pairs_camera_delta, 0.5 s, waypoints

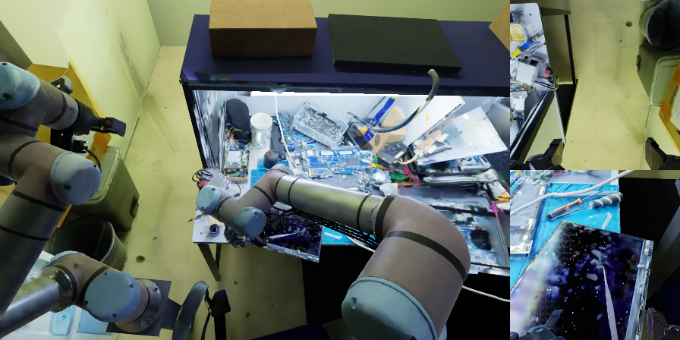R 48 200 960, 56 40 72, 8 84 -53, 88. L -399 -104 744, 0 9 100, -100 -7 1, 87. Camera 992, 2 -54 -84

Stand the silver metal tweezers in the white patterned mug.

R: position x=-18 y=+27 z=+3 rotation rx=+0.0 ry=-0.3 rz=-6.1
